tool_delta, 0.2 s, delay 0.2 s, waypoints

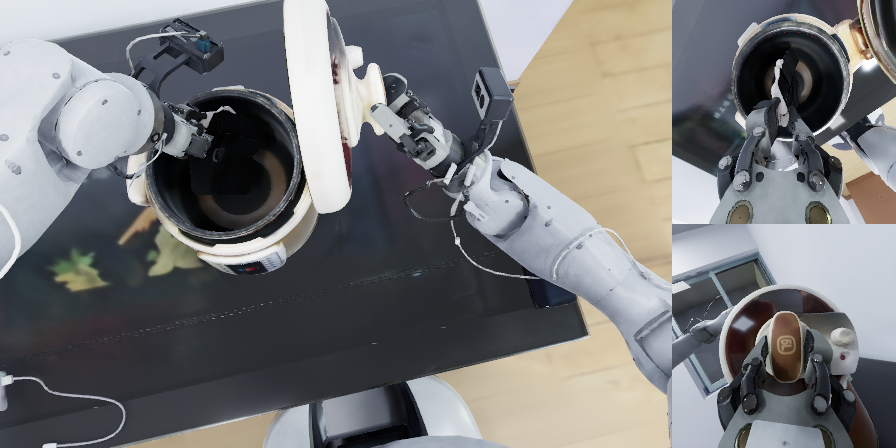R 51 530 287, -74 -58 33, 1 49 87, 49. L -185 598 265, 19 94 29, 85 0 -53, 9. Camera 919, 0 97 23, 100 0 0

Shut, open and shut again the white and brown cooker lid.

R500502499499500500484 L469488580499498504491
